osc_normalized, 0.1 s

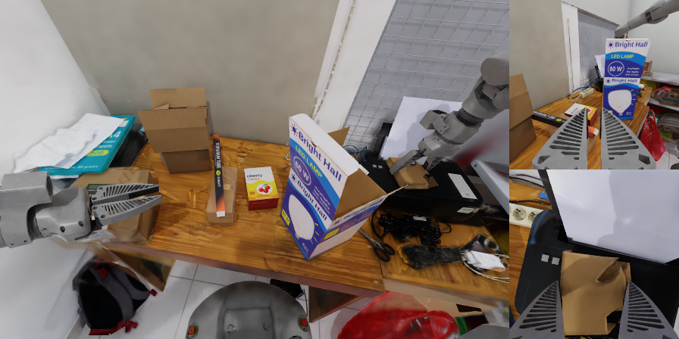R 517 -585 148, 11 1 -99, 2 -100 0, 111. L 332 216 297, 42 -87 -25, -90 -43 0, 22. Base. Head -4 48. Camera 55 22 679, 67 -7 -74, -6 -100 4

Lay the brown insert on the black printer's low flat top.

[0.004, 0.000, -0.008, -0.001, -0.005, -0.003, -1.00, 0.000, 0.000, 0.000, 0.000, 0.000, 0.000, 0.61, 0.000, 0.000, 0.000, 0.000, 0.000]
